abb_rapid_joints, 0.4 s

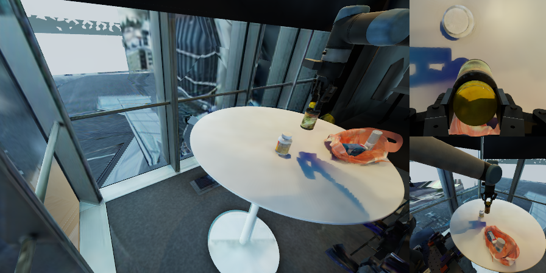R joints -205 -75 92 -108 -90 -75, 588 -124 220, 0 0 -100, 76 -64 1, 38. Camera 295 580 430, 72 -47 -51, -53 -85 4
MoveAbsJ [-204.8,-74.8,92.4,-107.7,-90.0,-74.6], vmax, fine, tool0;
g_MoveTo 37.6;

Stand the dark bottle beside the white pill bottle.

MoveAbsJ [-189.8,-71.8,89.9,-108.3,-90.0,-90.9], vmax, fine, tool0;
g_MoveTo 0.4;
